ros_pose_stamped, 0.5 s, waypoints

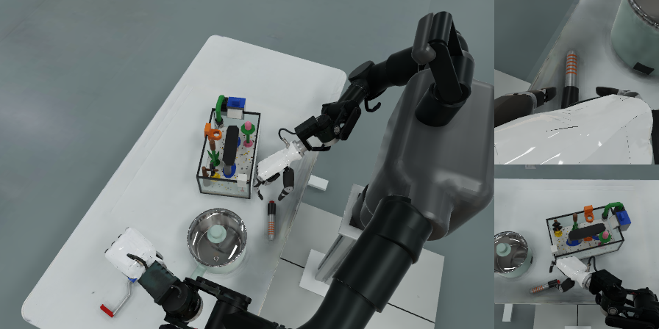R 265 101 77, -26 71 -65, 92 39 5, 43, tips -30 93 192, -31 168 206, -32 117 142, -51 122 141, -69 129 139. L 474 389 202, 26 -34 -90, 92 -19 34, 27, tips 12 99 199, 12 158 209, 20 115 147, 38 118 146, 56 125 146. Camera 148 525 1002, 21 -46 -86, -91 -41 0
right_pose: {position: {x: 0.2649, y: 0.1014, z: 0.0770}, orientation: {x: -0.495, y: -0.762, z: -0.249, w: 0.336}}
right_gripper: {position: 0.0433}
right_thumb: {thumb_x: -0.0296, thumb_y: 0.0928, thumb_z: 0.1920}
right_index: {index_x: -0.0308, index_y: 0.1683, index_z: 0.2059}
right_middle: {middle_x: -0.0324, middle_y: 0.1173, middle_z: 0.1415}
right_ring: {ring_x: -0.0514, ring_y: 0.1222, ring_z: 0.1411}
right_little: {little_x: -0.0691, little_y: 0.1293, little_z: 0.1390}
left_pose: {position: {x: 0.4744, y: 0.3894, z: 0.2018}, orientation: {x: 0.773, y: 0.596, z: -0.003, w: 0.219}}
left_gripper: {position: 0.0270}
left_thumb: {thumb_x: 0.0116, thumb_y: 0.0992, thumb_z: 0.1993}
left_index: {index_x: 0.0118, index_y: 0.1579, index_z: 0.2087}
left_middle: {middle_x: 0.0201, middle_y: 0.1153, middle_z: 0.1469}
left_ring: {ring_x: 0.0384, ring_y: 0.1179, ring_z: 0.1462}
left_little: {little_x: 0.0564, little_y: 0.1251, little_z: 0.1462}

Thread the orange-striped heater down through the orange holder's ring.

right_pose: {position: {x: 0.2613, y: 0.0889, z: 0.0544}, orientation: {x: -0.515, y: -0.753, z: -0.232, w: 0.337}}
right_gripper: {position: 0.0491}
right_thumb: {thumb_x: -0.0297, thumb_y: 0.0929, thumb_z: 0.1920}
left_pose: {position: {x: 0.4743, y: 0.3895, z: 0.2017}, orientation: {x: 0.772, y: 0.596, z: -0.002, w: 0.220}}
left_gripper: {position: 0.0323}
left_thumb: {thumb_x: 0.0116, thumb_y: 0.0999, thumb_z: 0.1992}
left_index: {index_x: 0.0118, index_y: 0.1575, index_z: 0.2086}
left_little: {little_x: 0.0564, little_y: 0.1251, little_z: 0.1461}
